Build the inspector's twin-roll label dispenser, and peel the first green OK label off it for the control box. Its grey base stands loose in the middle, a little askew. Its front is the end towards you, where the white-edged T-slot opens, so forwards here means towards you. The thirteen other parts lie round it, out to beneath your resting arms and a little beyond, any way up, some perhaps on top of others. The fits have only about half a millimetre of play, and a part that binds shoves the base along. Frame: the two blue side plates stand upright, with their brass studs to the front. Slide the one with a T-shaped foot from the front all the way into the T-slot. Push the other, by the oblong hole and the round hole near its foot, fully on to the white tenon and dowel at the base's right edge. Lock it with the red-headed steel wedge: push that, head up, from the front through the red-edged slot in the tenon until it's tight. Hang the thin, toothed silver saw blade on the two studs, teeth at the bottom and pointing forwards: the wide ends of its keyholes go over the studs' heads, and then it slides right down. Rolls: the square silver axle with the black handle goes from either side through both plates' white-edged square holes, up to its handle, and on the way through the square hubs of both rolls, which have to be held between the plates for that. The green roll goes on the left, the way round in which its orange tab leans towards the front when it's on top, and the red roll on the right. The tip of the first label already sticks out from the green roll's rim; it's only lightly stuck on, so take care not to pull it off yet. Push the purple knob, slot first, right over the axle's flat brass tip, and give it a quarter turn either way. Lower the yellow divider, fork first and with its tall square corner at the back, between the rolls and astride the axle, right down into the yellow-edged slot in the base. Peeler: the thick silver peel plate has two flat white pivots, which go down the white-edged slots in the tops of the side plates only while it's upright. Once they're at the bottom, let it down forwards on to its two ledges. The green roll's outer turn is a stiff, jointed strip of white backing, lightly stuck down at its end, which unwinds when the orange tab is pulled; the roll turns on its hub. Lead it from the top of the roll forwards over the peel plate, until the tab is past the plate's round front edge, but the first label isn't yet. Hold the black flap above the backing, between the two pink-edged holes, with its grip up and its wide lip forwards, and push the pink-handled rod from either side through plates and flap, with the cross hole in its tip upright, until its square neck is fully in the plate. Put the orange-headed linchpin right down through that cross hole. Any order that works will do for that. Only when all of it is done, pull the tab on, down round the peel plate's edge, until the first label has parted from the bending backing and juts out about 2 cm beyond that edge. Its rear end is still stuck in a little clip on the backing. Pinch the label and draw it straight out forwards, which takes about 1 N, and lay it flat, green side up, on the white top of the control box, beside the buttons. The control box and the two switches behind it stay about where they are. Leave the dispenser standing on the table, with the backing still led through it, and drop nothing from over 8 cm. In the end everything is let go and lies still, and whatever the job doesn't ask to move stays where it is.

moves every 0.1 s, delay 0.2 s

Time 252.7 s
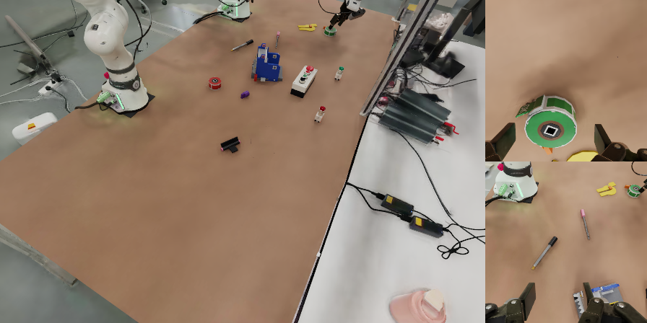C553 R513630572524580556595491471059e389548498 L657704676479595521422497437088e559592671

L499491513506497500500
L499491511505498501500
L499493507503499501500
L500495504
L500497502
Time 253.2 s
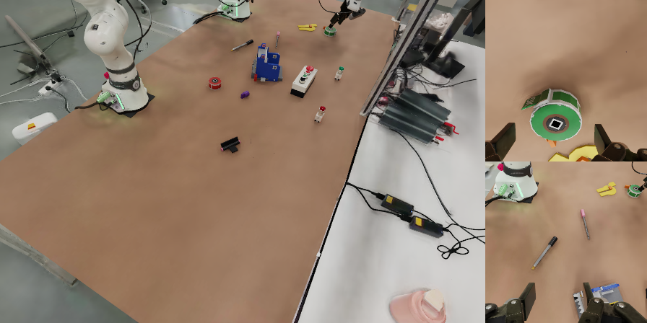C553 R513630572524580556595491471059e389548498 L657702678478594525424500435088e559593671

hold
hold
L498499499
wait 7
L497507500500502499500
L496515502500504499500
L494521504500505499500
L495526507500506499500
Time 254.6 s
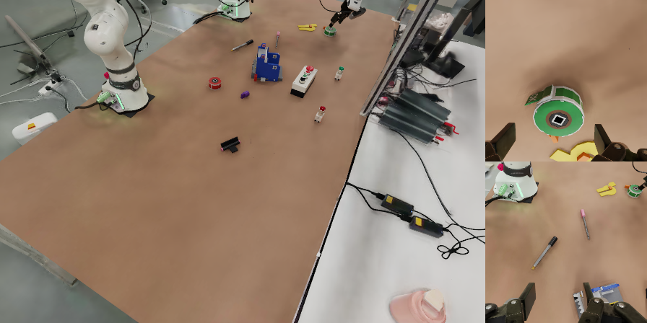C553 R513630572524580556595491471059e389548498 L656702679478594526424500435088e560593671

L496527509500505499500
L498525510500505499500
L501520508500504498500
L502518508501504498500
L503517507501503498500
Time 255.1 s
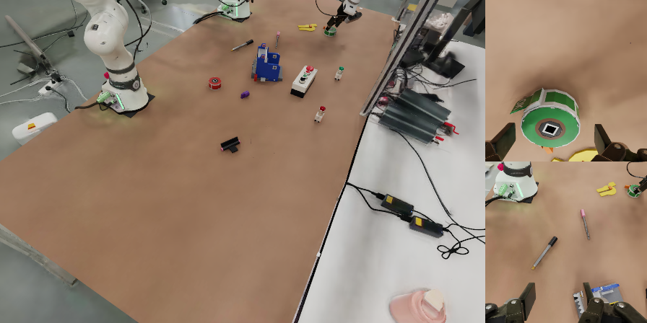C553 R513630572524580556595491471059e389548498 L653709680478594526421499438088e559593671

L503517507501503498500
L504517508501503498500
L504518508501503498500
L505517508501502498500
L505517507
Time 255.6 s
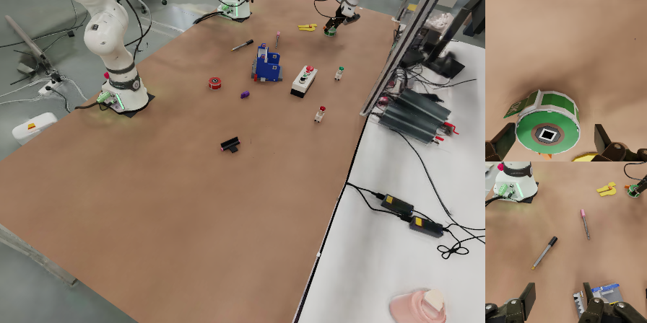C553 R513630572524580556595491471059e389548498 L652711681478594527421499439088e559593670

L505516507
L505515506
L506513505
L506512505
L506511504
